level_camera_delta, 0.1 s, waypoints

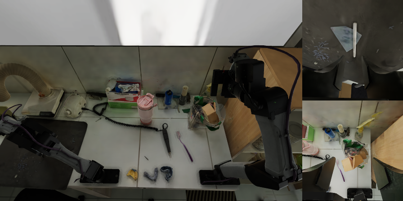R 294 533 430, 2 55 83, 100 -1 -2, 87. L -657 889 322, -10 98 15, 85 1 52, 38. Camera 956, -1 82 57, 100 1 0

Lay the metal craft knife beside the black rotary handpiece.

R500500500 L497501503503500500501
